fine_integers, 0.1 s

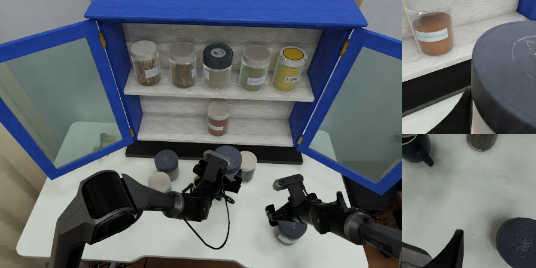R 245 -229 212, 47 14 -87, 31 -95 2, 99. L 358 -58 238, 81 -42 -40, -46 -89 1, 85. Camera -90 4 965, 62 2 -79, 4 -100 0
24490,-22925,21158,-29424,-4726,-7675,9939,35774,-5817,23829,23672,-5661,15407,8490

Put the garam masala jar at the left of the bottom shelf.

27653,-19710,21821,-28627,-5622,-8764,9936,37848,-1282,24221,24349,-3091,16087,6210
